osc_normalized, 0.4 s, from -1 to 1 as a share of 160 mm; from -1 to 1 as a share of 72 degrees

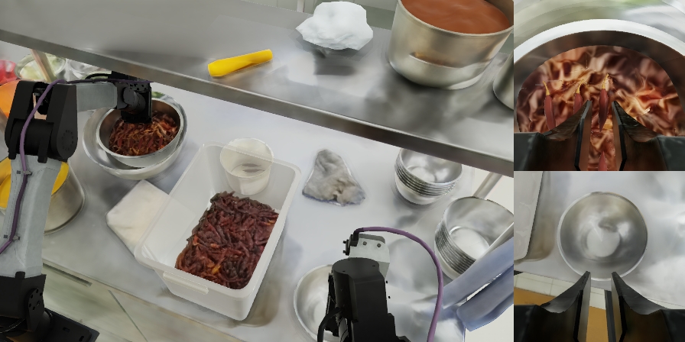R 222 -202 207, 71 16 -68, 21 -98 0, 21. L 590 450 78, 61 22 -76, 33 -94 -1, 21. Camera -61 -153 872, 58 23 -78, 37 -93 0

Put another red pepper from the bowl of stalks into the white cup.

[0.000, 0.000, 0.000, 0.000, 0.000, 0.000, 0.49, 0.013, 0.003, 0.043, 0.003, -0.014, 0.000, 0.86]
